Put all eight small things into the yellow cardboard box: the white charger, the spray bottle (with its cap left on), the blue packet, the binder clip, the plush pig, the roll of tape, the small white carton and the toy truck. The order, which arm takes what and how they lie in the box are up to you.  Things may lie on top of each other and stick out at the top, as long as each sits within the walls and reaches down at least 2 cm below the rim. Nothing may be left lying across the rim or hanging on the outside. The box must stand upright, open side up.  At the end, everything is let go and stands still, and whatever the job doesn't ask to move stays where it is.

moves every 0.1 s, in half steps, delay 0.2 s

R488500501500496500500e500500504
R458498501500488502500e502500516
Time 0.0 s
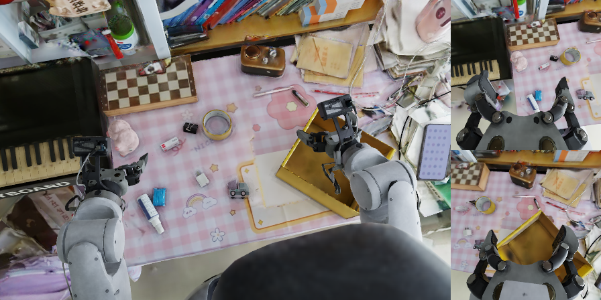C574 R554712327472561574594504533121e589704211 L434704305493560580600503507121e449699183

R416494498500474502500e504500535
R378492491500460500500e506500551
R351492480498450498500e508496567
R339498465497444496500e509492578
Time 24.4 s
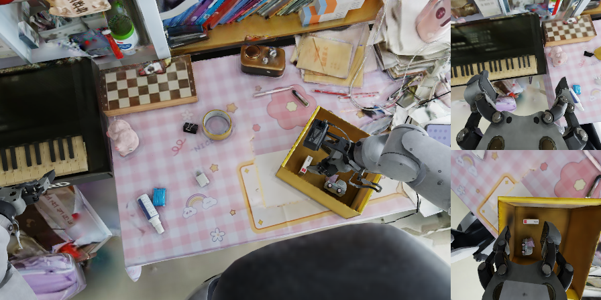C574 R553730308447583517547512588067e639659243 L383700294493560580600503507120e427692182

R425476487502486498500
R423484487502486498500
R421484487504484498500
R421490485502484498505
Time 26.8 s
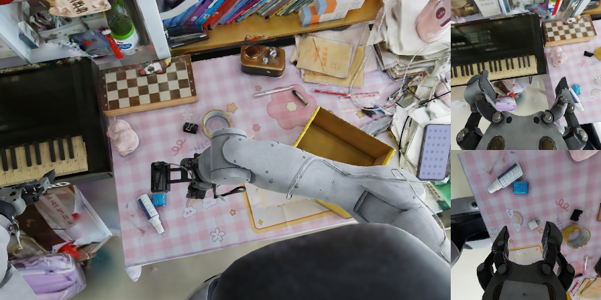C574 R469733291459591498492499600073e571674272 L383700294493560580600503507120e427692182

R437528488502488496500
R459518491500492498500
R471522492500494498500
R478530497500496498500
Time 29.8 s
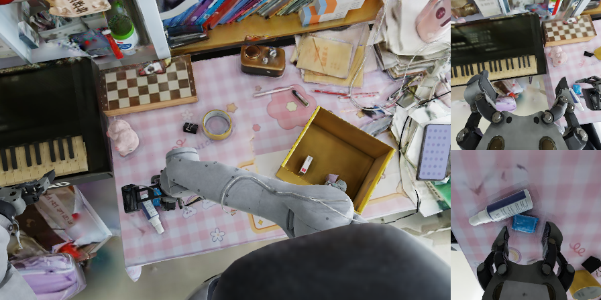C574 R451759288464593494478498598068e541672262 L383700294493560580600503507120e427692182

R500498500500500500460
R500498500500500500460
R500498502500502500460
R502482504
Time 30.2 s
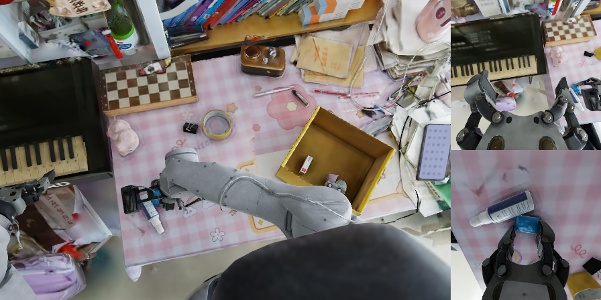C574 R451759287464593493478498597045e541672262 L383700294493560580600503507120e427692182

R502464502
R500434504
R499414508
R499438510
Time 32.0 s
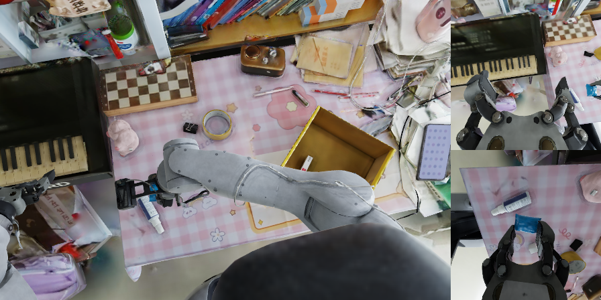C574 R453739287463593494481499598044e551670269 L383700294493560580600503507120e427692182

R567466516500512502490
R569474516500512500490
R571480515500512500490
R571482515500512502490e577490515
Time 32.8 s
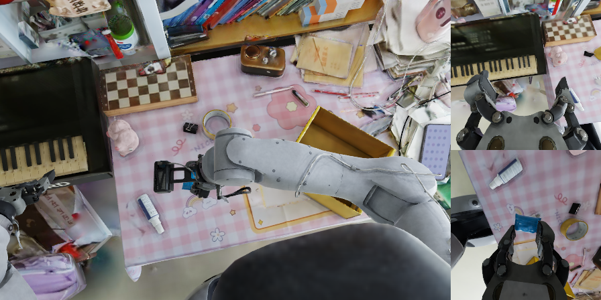C574 R480726292461592501498498600044e581670275 L383700294493560580600503507120e427692182

R575490513500514500490
R575492515500514502490e575478497
R575492513500512502490e575472495
R578492519500512498490
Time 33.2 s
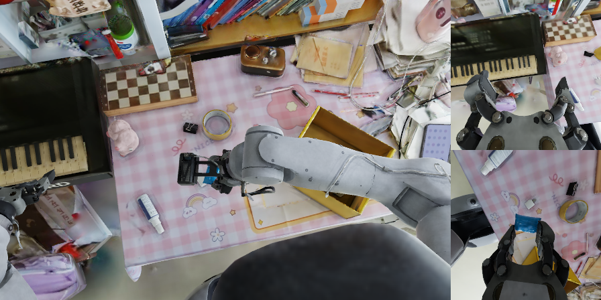C574 R492724294460592504507498600044e592669275 L383700294493560580600503507120e427692182

R575492517500514500490
R575492517502514500490
R575496513500514502490
R575496513500514502490
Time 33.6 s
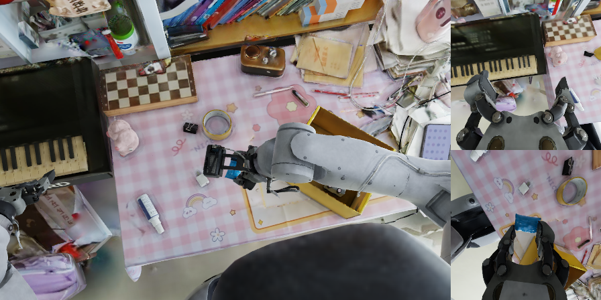C574 R507722298460591508516498599044e608664271 L383700294493560580600503507120e427692182

R577498515500514500490
R575498515500514500490
R575498515500514500490
R575500513500514500490
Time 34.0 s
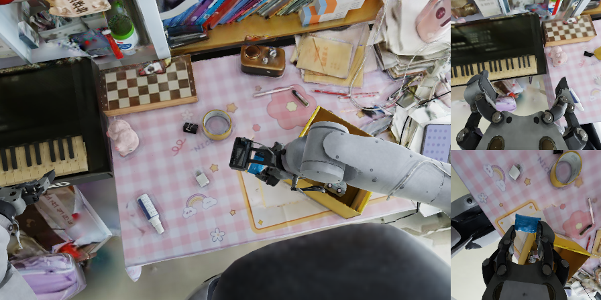C574 R521721300460591512525498597044e620661265 L383700294493560580600503507120e427692182

R575502513500514502490
R575504511498514502490
R577506513498514500490
R575512513500514500490
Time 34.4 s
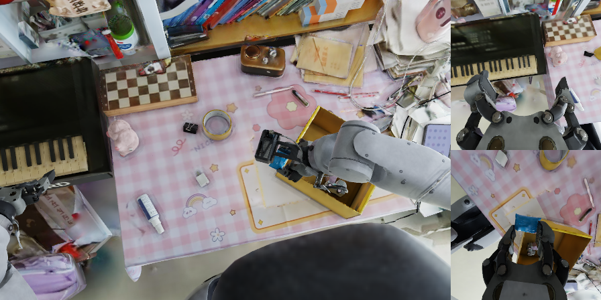C574 R535721303460590515534499594044e629657258 L383700294493560580600503507120e427692182

R575516513500514500490
R573528509500512500490
R569534510500512500490
R563548510498512498490
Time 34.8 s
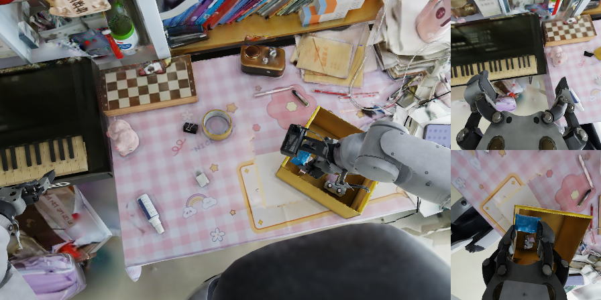C574 R547723305460590519541499591044e636653251 L383700294493560580600503507120e427692182

R558556507498512498490
R546564503498510500490
R540570501498510500490
R530574500498508500490
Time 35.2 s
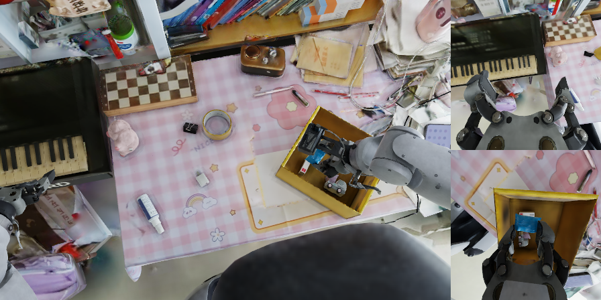C574 R558732308461589522548499587044e640651246 L383700294493560580600503507120e427692182

R522572499498508500490
R510548497
R503540494
R500540498
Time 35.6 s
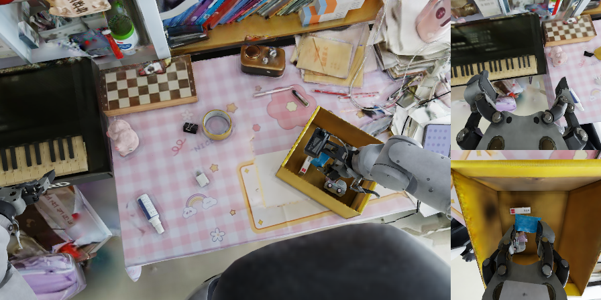C574 R563744308462590524553499585044e639653246 L383700294493560580600503507120e427692182

R500544496498502500490
R500536496
R500528496
R500524498
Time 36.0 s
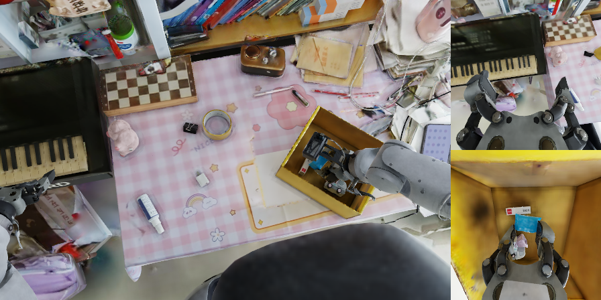C574 R563751308463590524554500584044e638656247 L383700294493560580600503507120e427692182

R500520498
R500518498
R500518496500502500490
R500520496
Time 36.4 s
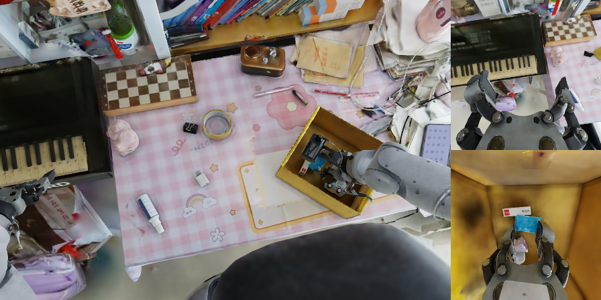C574 R563754309463590524554500584044e637658247 L383700294493560580600503507120e427692182

R500516496
R500510498498500500515
R498504498498500500515
R498504498500500500513
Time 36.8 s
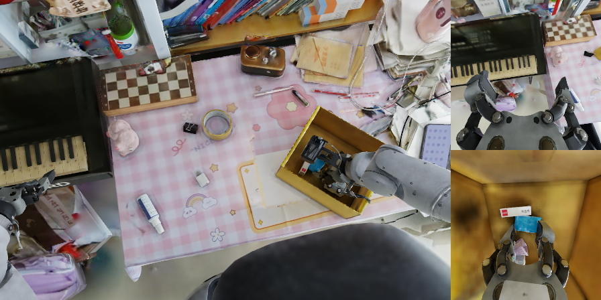C574 R563757308463590524555500584044e636659247 L383700294493560580600503507120e427692182

hold
hold
R500502496
hold
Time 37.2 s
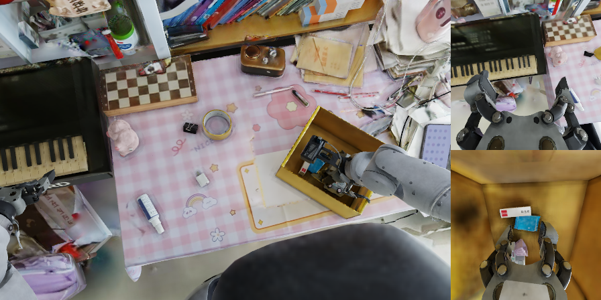C574 R563757308463590524554500584057e636659247 L383700294493560580600503507120e427692182

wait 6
R500472500
R500444500
R497408508500502500500
R497388510
R475388509502504502500
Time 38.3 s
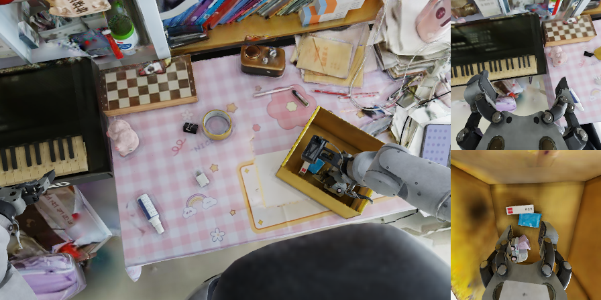C574 R563749307464590523555501584057e638655246 L383700294493560580600503507120e427692182

R459396505500508502500
R442420499498508502500
R436438500500506502500
R428458495500506502500
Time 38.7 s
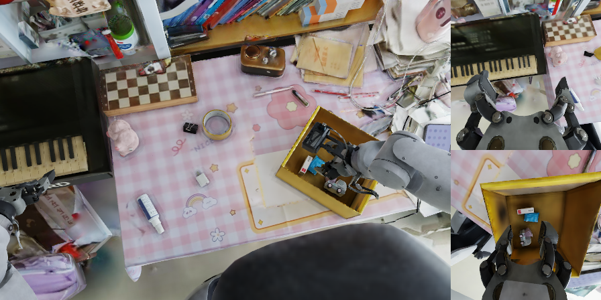C574 R559731307465591523559502581057e640651246 L383700294493560580600503507120e427692182

R426466495498506502500
R422476493498504502500
R420480494498506504500
R421488490498506504500
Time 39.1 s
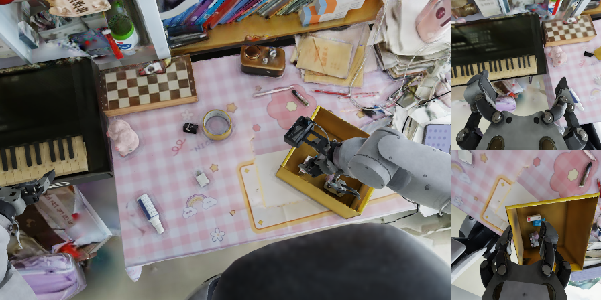C574 R547724306467591524564503577057e635655252 L383700294493560580600503507120e427692182

R423494491496506502500
R423500491496506502500
R422502493498506502500
R423506491496506502500
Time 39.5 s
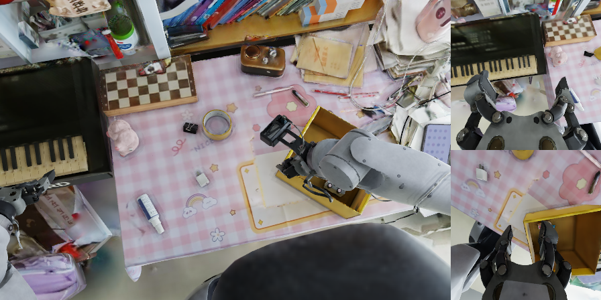C574 R532723305467591524569506573057e626661260 L383700294493560580600503507120e427692182

R425508491496506502500
R425510491496506502500
R425512491496506502500
R425512491496506502500
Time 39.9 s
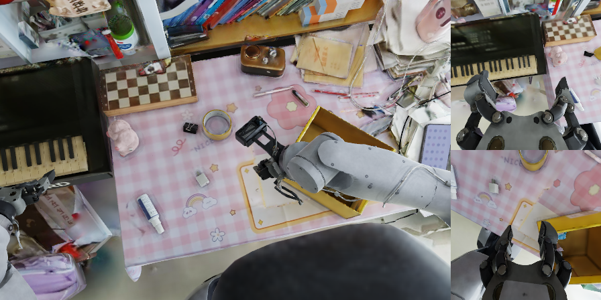C574 R517725303468592524573508568057e612666267 L383700294493560580600503507120e427692182

R425514491496506500500
R427516491496506500500
R427518489498506502500
R429522489498506502500
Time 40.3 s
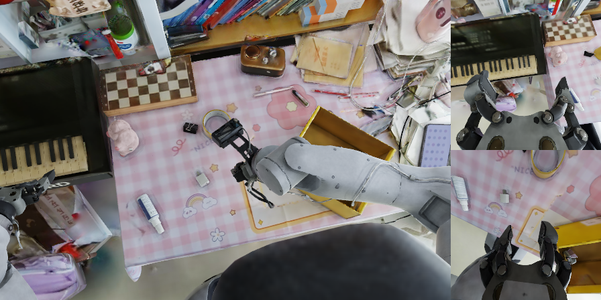C574 R505727302469592523577510564057e601670271 L383700294493560580600503507120e427692182

R431528488496506502500
R433532490494508499500
R439534491496506500500
R459522491e457524487
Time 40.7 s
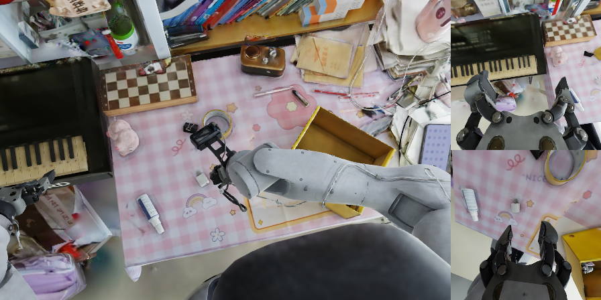C574 R492732301470593523580511559057e589674272 L383700294493560580600503507120e427692182

R475528491498502502500e472528481
R479532493496504502500
R481534494
R482526496498502500500
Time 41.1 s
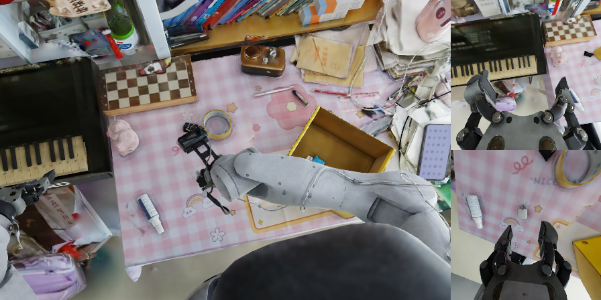C574 R485739299471593522582512556057e580678270 L383700294493560580600503507120e427692182

R486522496
R488518497e484520482
R490514497498502500500e486520480
R489514493
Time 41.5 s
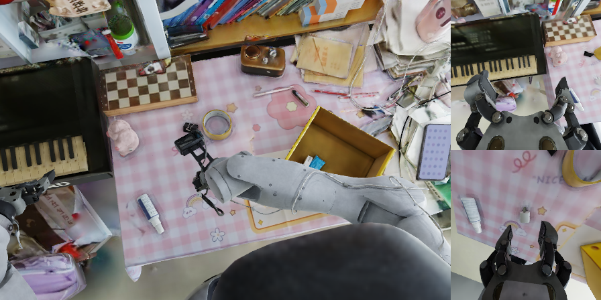C574 R482743300471593523582511556057e577681268 L383700294493560580600503507120e427692182

R491512495
R490512499
R492508499
R494504499
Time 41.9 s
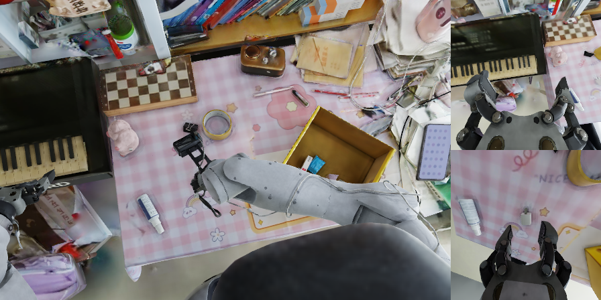C574 R481746299472593522583512554057e575683266 L383700294493560580600503507120e427692182

R496500500e497508492
Re497508492
R497500496
R496500498
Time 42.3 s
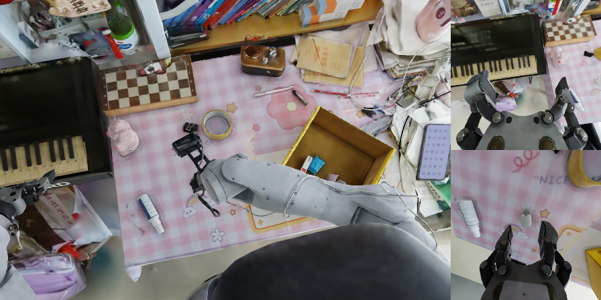C574 R481747299472593522583512554057e574684265 L383700294493560580600503507120e427692182

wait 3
R496528500500502502500
R494558499
R497576496
R497550496
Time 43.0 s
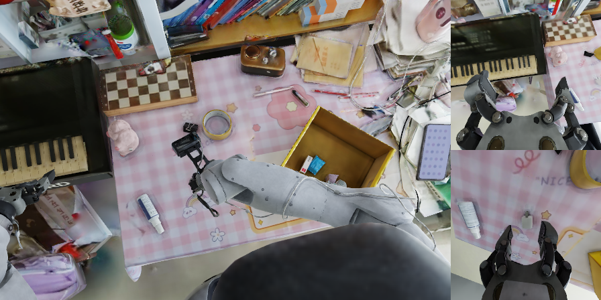C574 R480750300471593523583513554057e573685263 L383700294493560580600503507120e427692182

R498518496498500500460
R498500498500500502460
R498498500500500502460
R500500500500500500474
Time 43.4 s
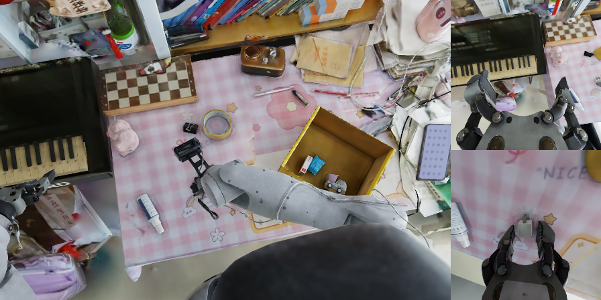C574 R479758299471593522583513554037e571688260 L383700294493560580600503507120e427692182

R502500502500500500474
R502500502500500500474
R502482502
R502464502
R499432506
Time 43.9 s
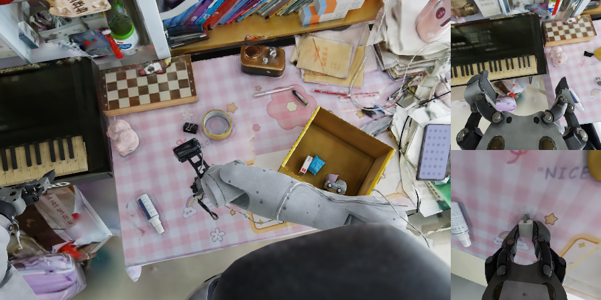C574 R479758298471593522583514554027e572688260 L383700294493560580600503507120e427692182

R499412506e508484519
R497438508e505492509
R497476506
hold
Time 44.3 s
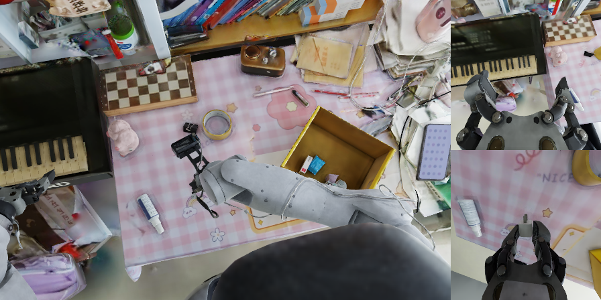C574 R479746298471593522583513554027e573685263 L383700294493560580600503507120e427692182

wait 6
R506470503
R512440503
R530422516506498501490
R549422524506496501490
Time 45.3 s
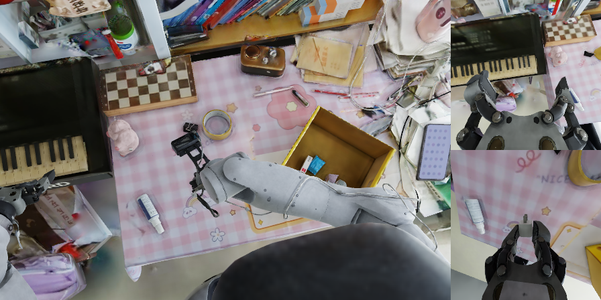C574 R481739298471593521583514554027e576684265 L383700294493560580600503507120e427692182

R561438527506498499490
R561450527506498499490
R564464524
R567468526504498498490
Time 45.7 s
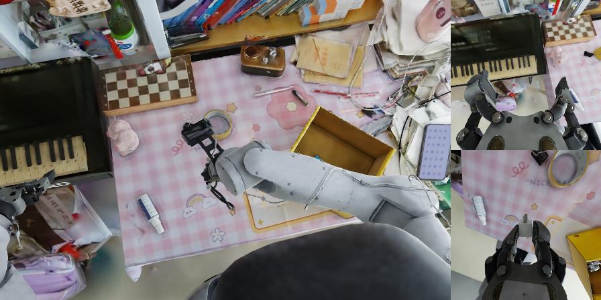C574 R489728301471593523582512556027e584679269 L383700294493560580600503507120e427692182

R569474526506498499490e567466510
R567476526506498499490e568462508
R573478529506498497490
R571480529504498498490
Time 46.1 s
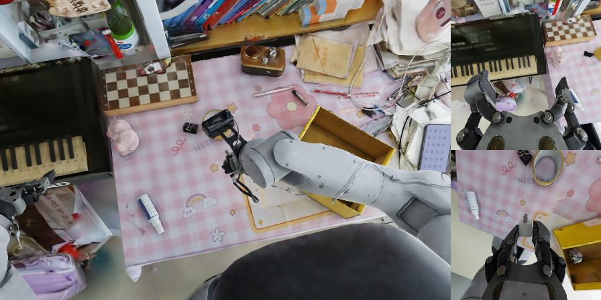C574 R502722305470592524581511558027e595675270 L383700294493560580600503507120e427692182

R571480527504498498490
R573484527504498498490e564466488
R574488525504498498490e564462486
R577488529506498499490
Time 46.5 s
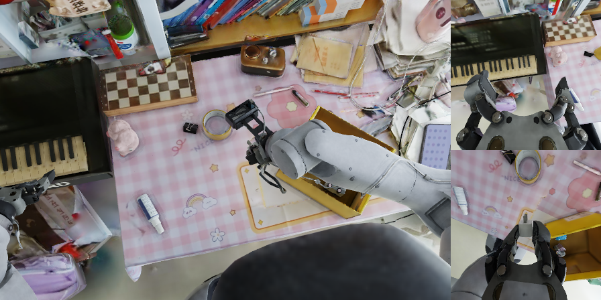C574 R517718310470592526579508560027e609669268 L383700294493560580600503507120e427692182

R574490525
R574492525504500498490
R574496525504498498490
R574498525e549466474
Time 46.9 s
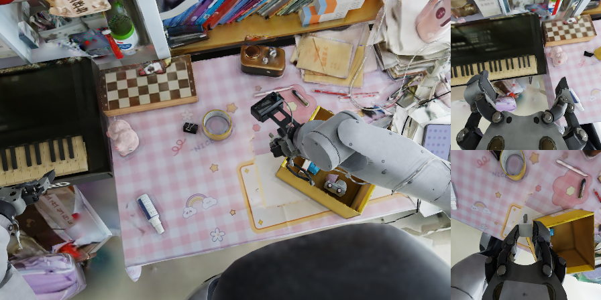C574 R531716315470591528578506562027e620663264 L383700294493560580600503507120e427692182

R576502523502500498490e548466471
R579502528504500497490
R577510527504500497490
R576518525504500498490
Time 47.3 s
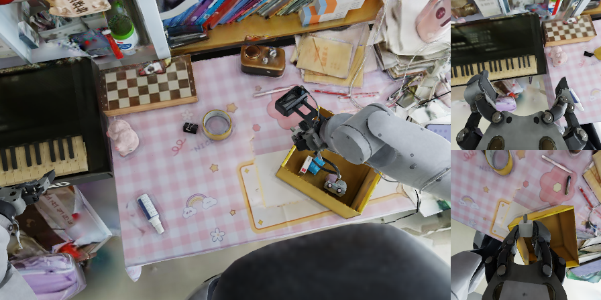C574 R545715320470591530576504564027e629658258 L383700294493560580600503507120e427692182

R568532520502498498490
R564542518
R551556514502500498490
R543568509
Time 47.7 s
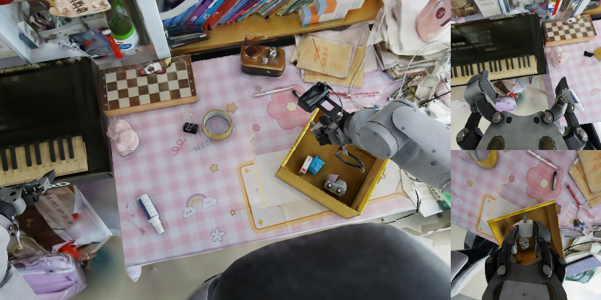C574 R557720324470590532575502566027e634656253 L383700294493560580600503507120e427692182

R528576501
R518578500500500498490
R504578498
R499576494
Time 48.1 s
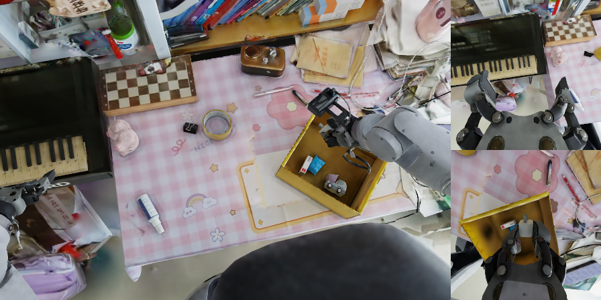C574 R564733326471590534575500566027e635657251 L383700294493560580600503507120e427692182

R497550496
R497542496
R496540500
R498544496
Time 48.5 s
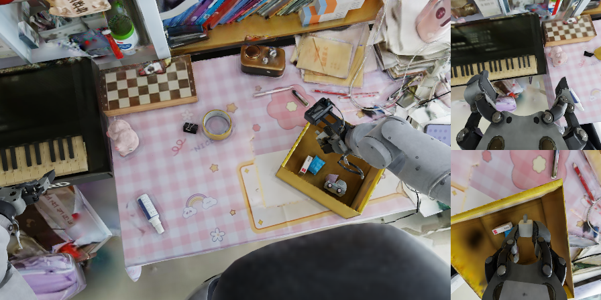C574 R564744326471590534575500566027e633661251 L383700294493560580600503507120e427692182

R498536498
R498528498
R496522498
R496520498
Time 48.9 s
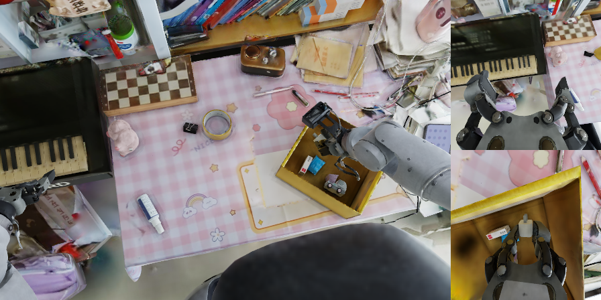C574 R564750326471590533575500566027e631663252 L383700294493560580600503507120e427692182

R496518498
R498518498
R498518498
R498516498
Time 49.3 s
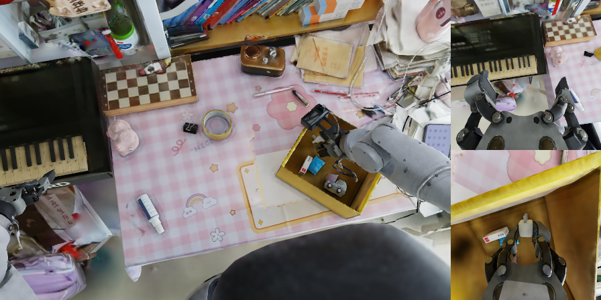C574 R564753326471590533575500566027e631664252 L383700294493560580600503507120e427692182

R496510498500500500514
R496504500500500500514
R498502500500500500512
hold
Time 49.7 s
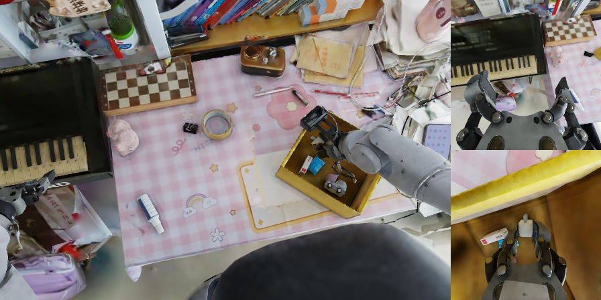C574 R564755326471590533575500566033e630665252 L383700294493560580600503507120e427692182

hold
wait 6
R500472500
R500442500
R498408504
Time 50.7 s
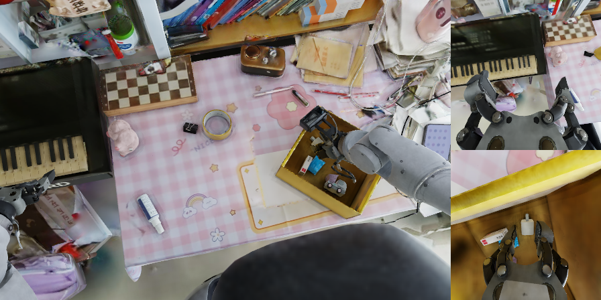C574 R563755325471590533575500566039e630665252 L383700294493560580600503507120e427692182

R497392506500500502500
R478398497
R463408492500500502500
R446432481
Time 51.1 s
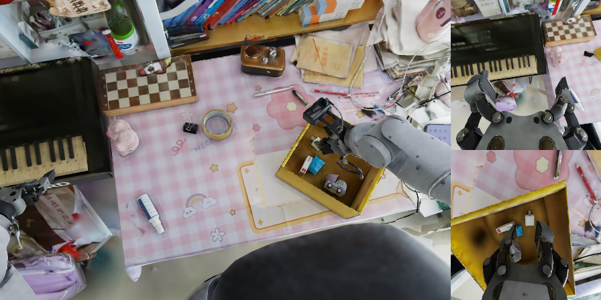C574 R562739325471590532575501566039e633660252 L383700294493560580600503507120e427692182

R442446483500500504500
R436460476498498504506
R434464476496498503506
R430470476498498504508
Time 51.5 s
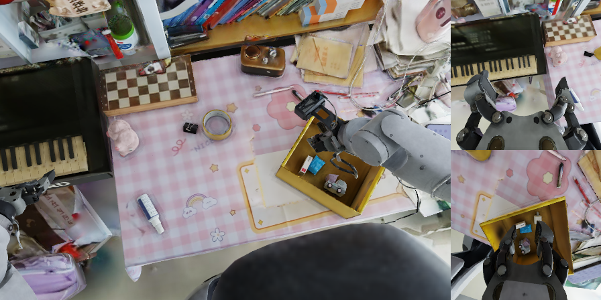C574 R552726321470591530576503565041e632659254 L383700294493560580600503507120e427692182

R428474475498498504505
R429482471498498504507
R429486471498498504505
R427490469496498503507
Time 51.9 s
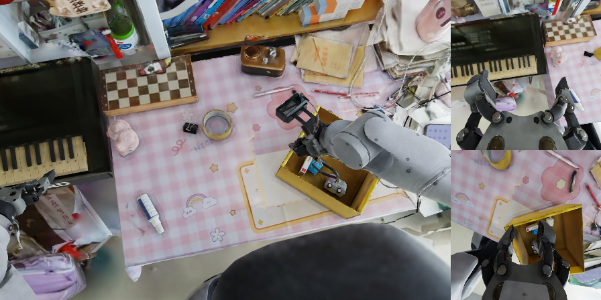C574 R541722317469591528576506565049e627661258 L383700294493560580600503507120e427692182

R427490471496498503505
R427492471496498503506
R429496469496498503500
R431498470496500503500
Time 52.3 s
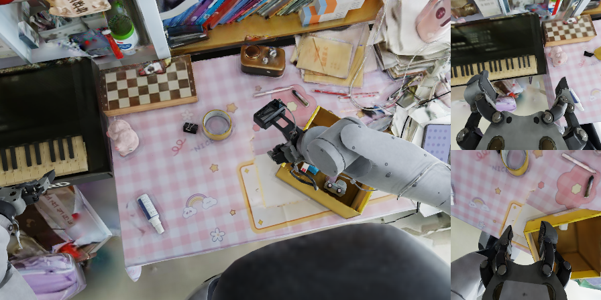C574 R525720310467591526576510564057e618665264 L383700294493560580600503507120e427692182

R431500472
R429502471498498504500
R429502469496498503500
R431504472496500503500
